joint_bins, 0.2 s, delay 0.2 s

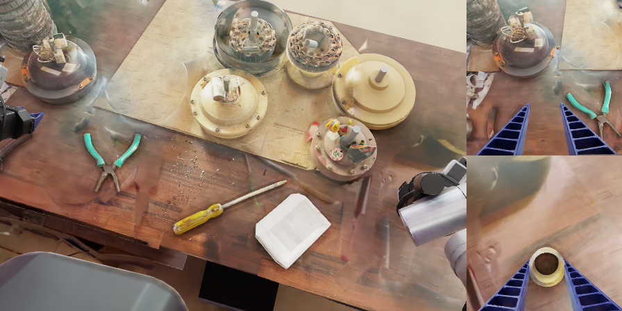R joints -63 -70 87 -70 -70 36 -27, 475 -473 22, 41 -22 -88, -47 -88 0, 47. L joints -10 42 14 -112 43 77 86, 452 381 152, 65 -5 -76, -8 -100 0, 46. Camera 128 -125 972, 36 8 -93, 22 -98 0

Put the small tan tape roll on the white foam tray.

126 124 128 122 128 131 129 8 128 128 128 128 128 128 128 114
